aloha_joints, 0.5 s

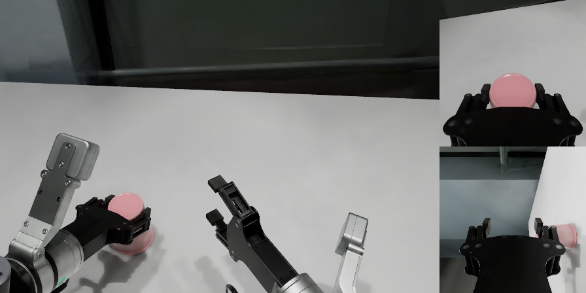R joints -16 18 -36 -113 95 -6 1, 395 17 154, 84 54 0, 0 0 -100, 65. L joints 4 51 30 -120 -49 26 19, 440 154 79, 79 -35 -50, -40 -92 1, 54. Camera 94 44 562, 71 -5 -70, -3 -100 5
[0.077, 0.891, 0.516, -2.101, -0.852, 0.447, 0.336, 0.82, -0.276, 0.306, -0.620, -1.974, 1.660, -0.112, 0.018, 0.98]

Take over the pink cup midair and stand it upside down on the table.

[0.077, 0.891, 0.519, -2.101, -0.848, 0.447, 0.338, 1.00, -0.276, 0.306, -0.620, -1.974, 1.660, -0.112, 0.018, 1.00]
